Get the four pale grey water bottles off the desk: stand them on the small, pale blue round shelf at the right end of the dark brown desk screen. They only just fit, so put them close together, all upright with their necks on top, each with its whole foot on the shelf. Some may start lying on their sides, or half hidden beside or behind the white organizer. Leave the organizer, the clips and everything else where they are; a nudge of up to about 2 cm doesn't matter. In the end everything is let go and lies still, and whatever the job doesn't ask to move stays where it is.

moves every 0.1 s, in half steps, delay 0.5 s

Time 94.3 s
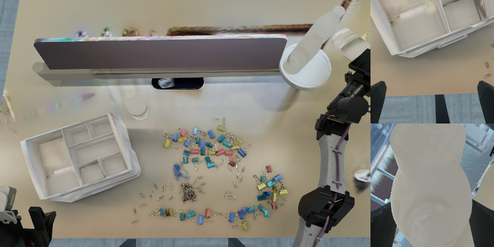C576 R644682347565471570551585487065 L412659235503573568600500496087

R507522505 L492514510494496499500
R507516503 L493512507
R504504499 L497508505
R502492498 L498504502
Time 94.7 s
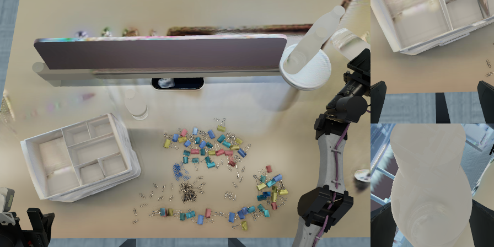C576 R643683348565472570551585487065 L411659234502574567600500497087

R502488498
R502488498
R502490498
R500496498
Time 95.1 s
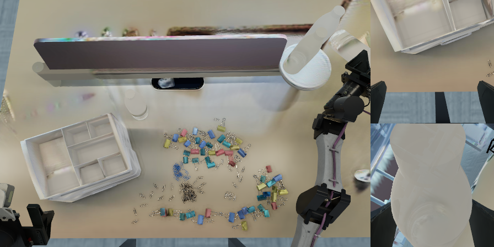C576 R644687349566473570549586487065 L410660235501575566600500499087

hold
hold
R496500501
R493504503
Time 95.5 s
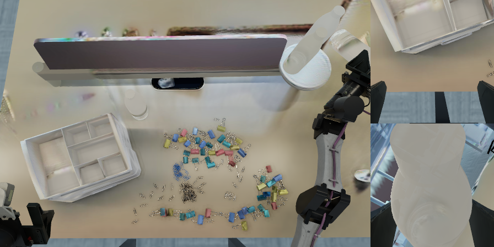C576 R644686349566472570549586488065 L410661236501576566600500500087

R481510510
R472516515
R473516517
R469526520
R473532517
R480534514
R485528509494502499490
R487522505
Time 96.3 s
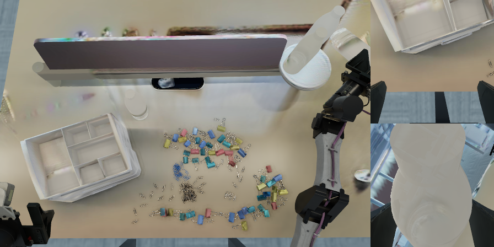C576 R644685349567471569549587489065 L410661236501576565600500500087

R487520498
R485520495495502497490
R487514494491502498490
R486474490
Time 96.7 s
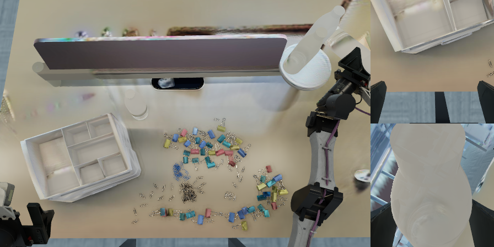C576 R639687351566471569549587490065 L410661236501576565600500500087

R484458493
R484458493499498494490
R485458495501498494490
R485458495501498494490
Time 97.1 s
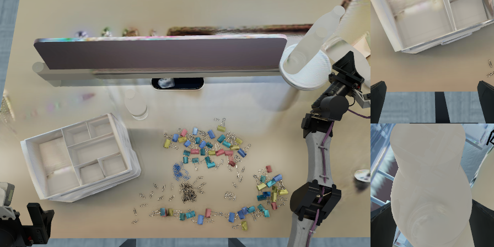C576 R638694351567473569547587488065 L410661236501576565600500500087

R485460497501498494490
R487464496
R491470498
R498480498
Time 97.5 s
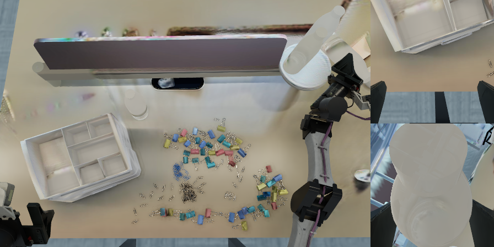C576 R638695350568474569547587487065 L410661236501576565600500500087

R504490497
R506498499
R506500499
R506500499
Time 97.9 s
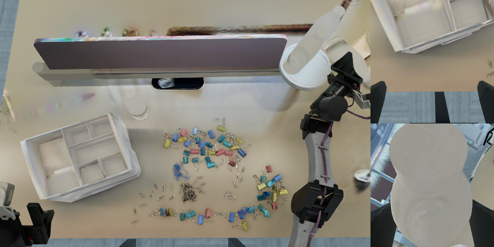C576 R636693350567474569549586485065 L410661236501576565600500500087

R504500499
hold
R506498499
R510498498
R517494495
R527490493502500498490
R525486493500500490490
R521482492499500482490
R515480493499498474490
R506486497496496470490
